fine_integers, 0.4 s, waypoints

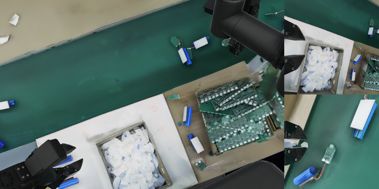R 465 -376 37, -28 -15 -95, 50 -87 -1, 17. L 271 253 262, 13 -49 -86, -96 -26 0, 33. Camera 192 94 1030, 22 -8 -97, -33 -94 0
46543,-37576,3712,29302,7807,-4778,1738,27150,25321,26227,21942,-16778,5945,3283

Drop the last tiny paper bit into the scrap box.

48408,-32686,7204,29121,10309,-3798,1028,27147,25316,26227,21959,-16775,5950,3340
